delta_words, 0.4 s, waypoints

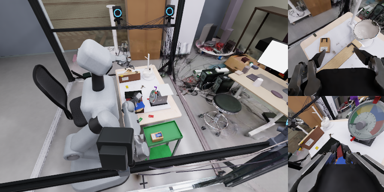R -32 936 931, 30 47 83, 74 44 -51, 16. L -153 907 1379, 23 78 58, 93 0 -37, 86. Camera 1070, 1 71 71, 100 -1 0

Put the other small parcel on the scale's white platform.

R close 1 L left 65 down 94 away 73 tipnear 3 tipleft 1 open 1
